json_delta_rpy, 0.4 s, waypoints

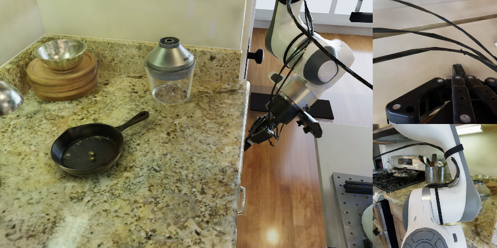R 319 -218 -74, 58 39 -71, -16 92 37, 0. Camera 315 467 517, 19 -77 -61, -97 -24 0

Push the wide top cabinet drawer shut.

{"arm": {"position": {"x": 14.3, "y": -3.3, "z": 0.1}, "rotation": {"roll": -0.7, "pitch": -2.9, "yaw": 0.0}}}
